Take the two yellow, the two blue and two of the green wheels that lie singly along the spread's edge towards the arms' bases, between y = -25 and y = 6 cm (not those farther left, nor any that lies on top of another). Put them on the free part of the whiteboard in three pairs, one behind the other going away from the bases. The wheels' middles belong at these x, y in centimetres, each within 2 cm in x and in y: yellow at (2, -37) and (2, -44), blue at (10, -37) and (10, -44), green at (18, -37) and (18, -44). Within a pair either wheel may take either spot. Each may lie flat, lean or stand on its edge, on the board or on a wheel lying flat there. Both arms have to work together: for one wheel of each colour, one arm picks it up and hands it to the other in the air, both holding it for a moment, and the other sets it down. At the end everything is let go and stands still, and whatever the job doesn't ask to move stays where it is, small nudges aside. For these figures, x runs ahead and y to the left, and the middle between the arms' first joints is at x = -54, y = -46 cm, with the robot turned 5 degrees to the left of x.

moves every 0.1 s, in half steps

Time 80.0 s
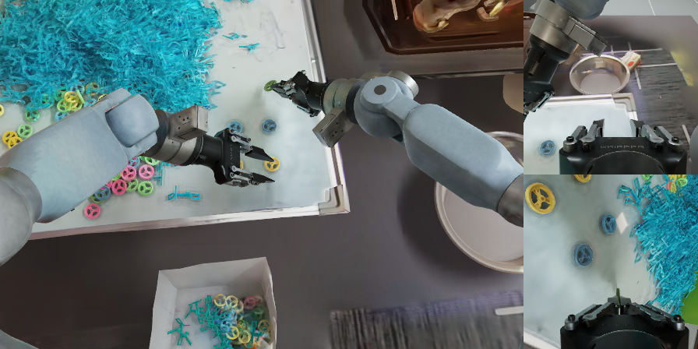C570 R505784398444570544445429544003e606700298 L506764342573568506503505400037e425649283

R497494503
R497494503
R497496503
hold
hold
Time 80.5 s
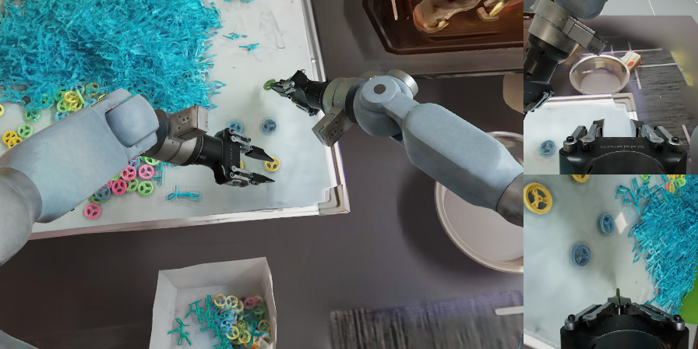C570 R505783399444570544445429544003e605700298 L506764342573568506503505400037e425649283

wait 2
R500508500
R499516499
R500518497
R502512496499498499514
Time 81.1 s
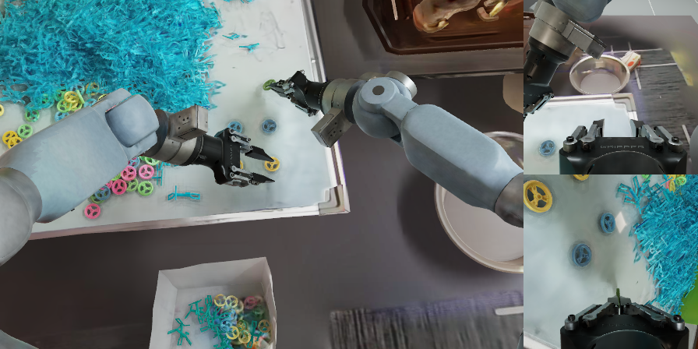C570 R504785399444570544446428544004e605701298 L506764342573568506503505400037e425649283

R502506496499498499512
R503506497500500500509
R500504497
R500506497
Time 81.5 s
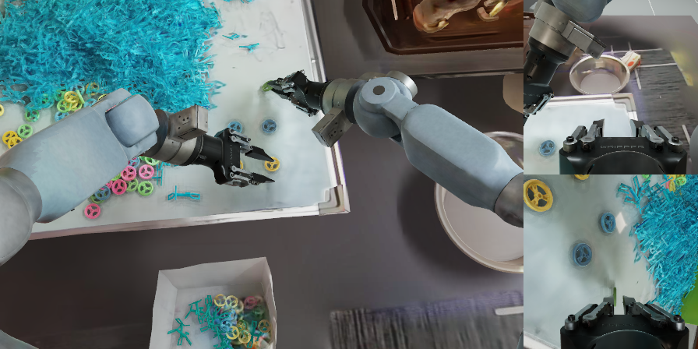C570 R504785399444570544446428544014e605701298 L506764342573568506503505400037e425649283

R502506496
R500504497
R507502493
R512500489
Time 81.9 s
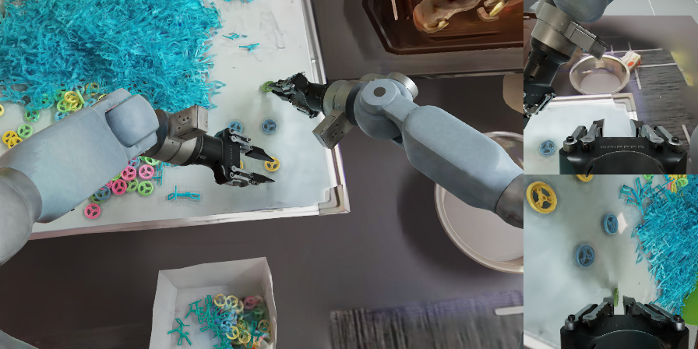C570 R505785398444570544445428544014e606701298 L506764342573568506503505400037e425649283

R514500489
R509500492
R509492492500500500508
R513484488500500500508
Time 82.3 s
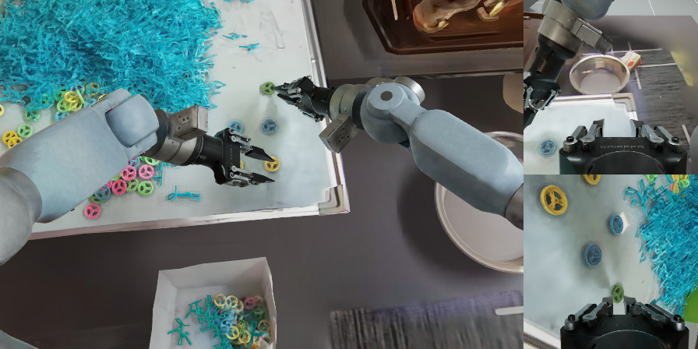C570 R508785396444570544445429544018e609700296 L506764342573568506503505400037e425649283

R515476486500500500506
R513474488
R510476490
R504484496
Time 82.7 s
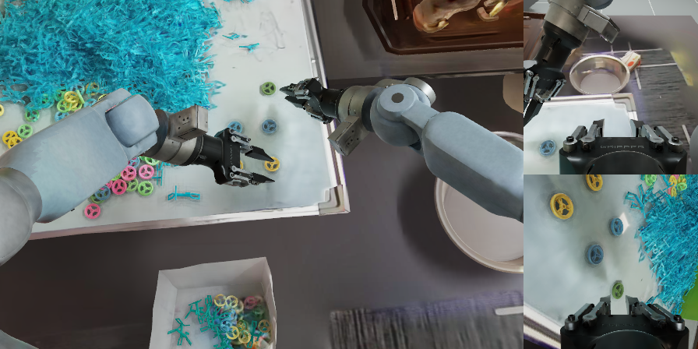C570 R511781394444570544445429544021e613698294 L506764342573568506503505400037e425649283

R500490500
R499494501
R500494503
R500494503
R498494504
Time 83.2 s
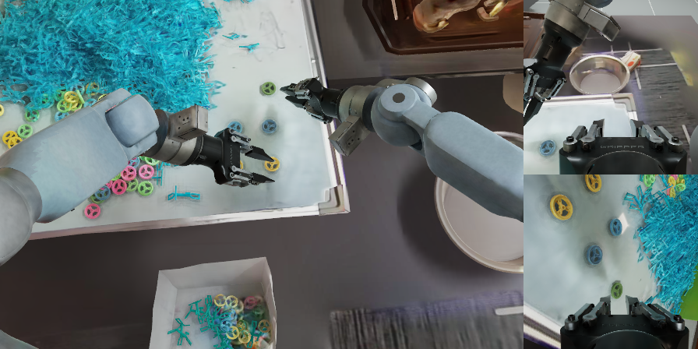C570 R511781393444570544445429544021e613698294 L506764342573568506503505400037e425649283

R499496501
hold
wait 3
L473504512500492503500e492496494
L397518533495470513500e472484476
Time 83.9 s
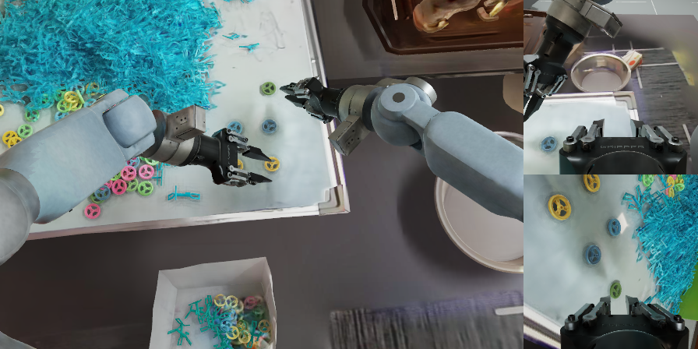C570 R511780394444570544445429544021e613698294 L505764342573568506504505400037e424648283

L295534553492440524500e448468453
L207544544488418534500e427460431
L158550500483408538500e421460415
L290528483489446521500e452476446
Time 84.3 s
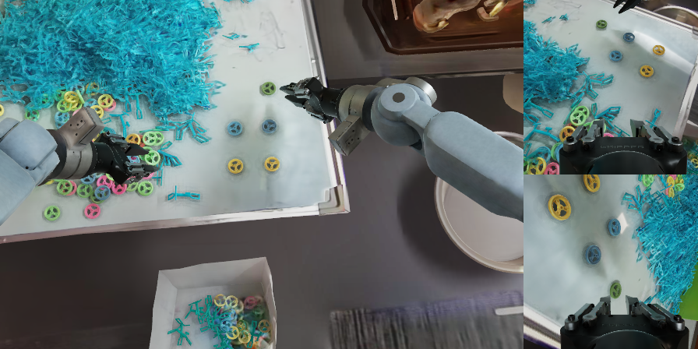C570 R511780394444570544445429544021e613698294 L448774349543584533557503418037e410641269

L305530450487448518500e458482446
L269538418481432523500e450480432
L260542388479432522500e444486426
L367526414486460511500e468492454
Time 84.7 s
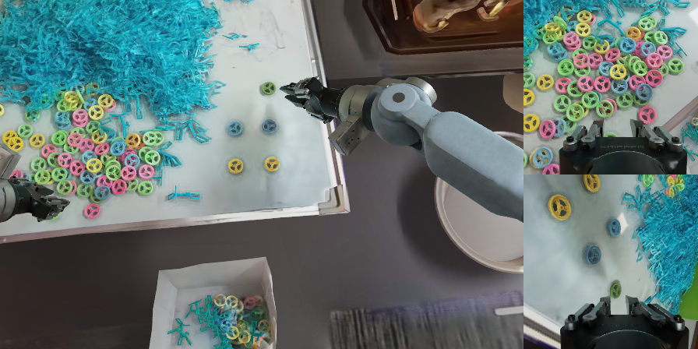C570 R511780394444570544445429544021e613698294 L407781333517592535585505447037e401639258

L450508464493486504500e488496481
L490498495
L497496503
L498496504
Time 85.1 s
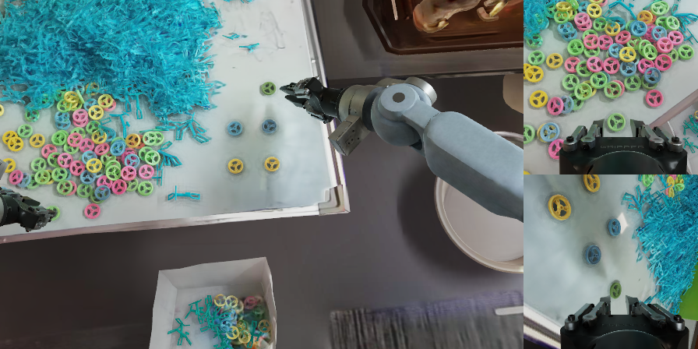C570 R511780394444570544445429544021e613698294 L404782330515593533586504450037e400639256

L498498504
L498498504
L497498503
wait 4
L501512501
L503524500
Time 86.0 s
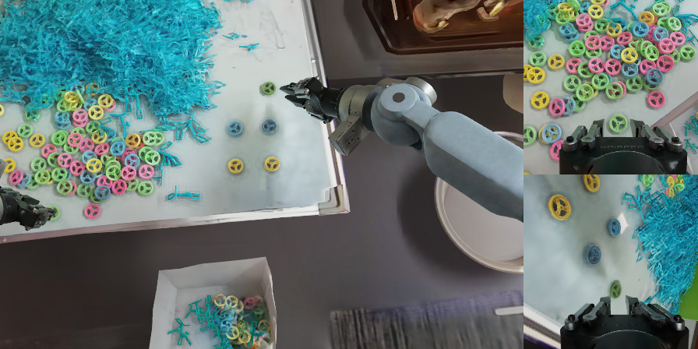C570 R511780394444570544445429544021e613698294 L404783331515593534586505450037e400639256

L504532499
L504524499
L503518500
L501516501
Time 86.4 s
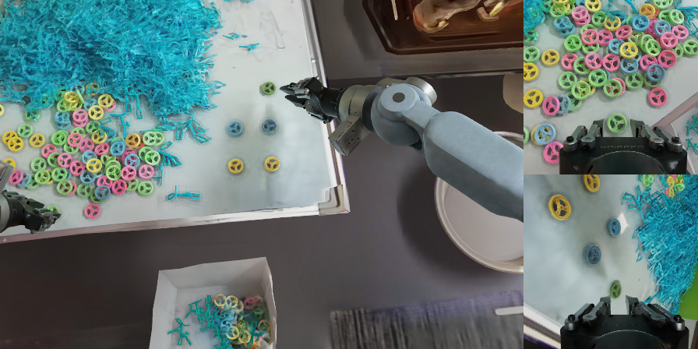C570 R511780394444570544445429544021e613698294 L404787331515593533586504450037e399642258

L500514500
L500512500
L499506501
hold
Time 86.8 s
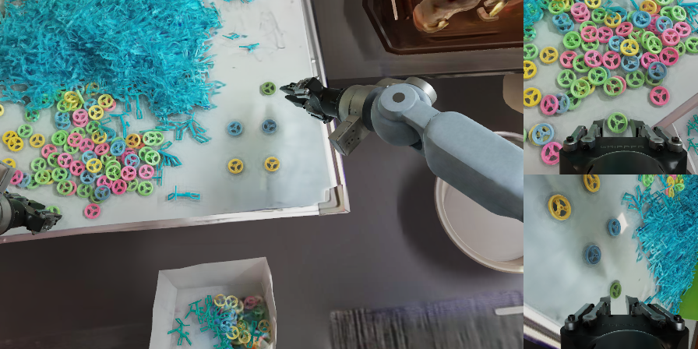C570 R511780394444570544445429544021e613698294 L404789331514593533586505450037e399643259

L501502501501498499482
L503502500501498499482
L501502499500500500488
L503502497500500500494
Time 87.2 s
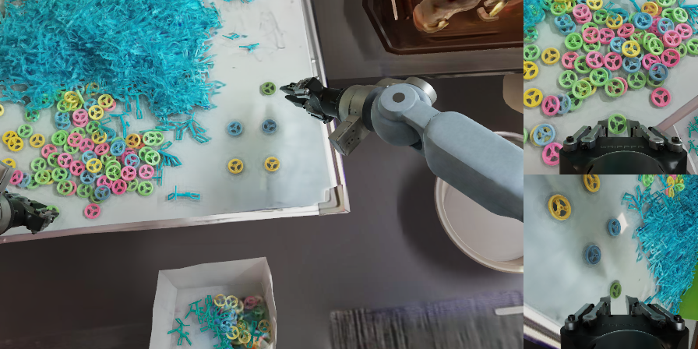C570 R511780394444570544445429544021e613698294 L404789331514593534587505450026e399643258

L501502499500500500494
L501502499500500500494
L501490499500500500504
L500478497
L497468500
L496466501
